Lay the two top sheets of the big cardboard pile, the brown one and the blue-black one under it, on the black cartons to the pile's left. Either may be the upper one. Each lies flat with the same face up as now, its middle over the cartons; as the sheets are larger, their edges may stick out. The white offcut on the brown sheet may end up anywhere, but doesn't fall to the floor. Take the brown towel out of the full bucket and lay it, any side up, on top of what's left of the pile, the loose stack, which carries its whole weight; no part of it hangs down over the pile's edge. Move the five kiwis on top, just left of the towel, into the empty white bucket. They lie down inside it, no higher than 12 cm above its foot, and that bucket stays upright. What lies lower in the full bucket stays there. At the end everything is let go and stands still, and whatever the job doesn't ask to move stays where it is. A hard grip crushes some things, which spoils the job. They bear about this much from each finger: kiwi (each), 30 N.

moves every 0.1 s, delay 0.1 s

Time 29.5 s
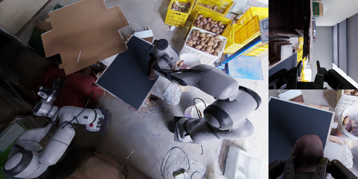C574 R544703380510594533596500471051e601609261 L331706336543497590500400497040e357648187

R503500492
R501501494
R500502497
R499502499
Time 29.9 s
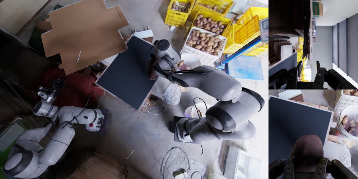C574 R545703378510594533596500472051e602608259 L331706336543497590500400497040e357648187

R498501502
R498500503
R498500503
R498500503
R498500503
R498500503
R498500503
R498500503
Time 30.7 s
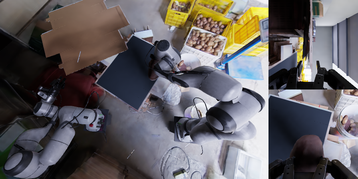C574 R546703377510594533596500473051e602608259 L331706336543497590500400497040e357648187

R498500502
R500509507
R501518511
R504536521
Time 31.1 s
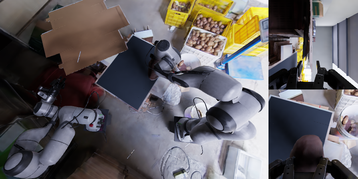C574 R545704378509594533596500473051e601608260 L331706336543497590500400497040e357648187

R507551528
R510560536
R512563542
R513558550
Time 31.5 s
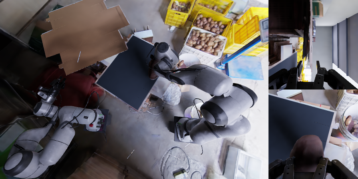C574 R548716384509594533596500473051e598612266 L331706336543497590500400497040e357648187

R512554556
R511551561
R511552563
R509556560500501500490
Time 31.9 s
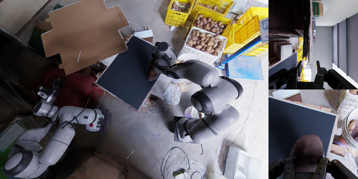C574 R553729399510593534596499474051e594620278 L331706336543497590500400497040e357648187

R508558557501501500490
R505559551503501500490
R504559545505501500490
R503558539506501499490
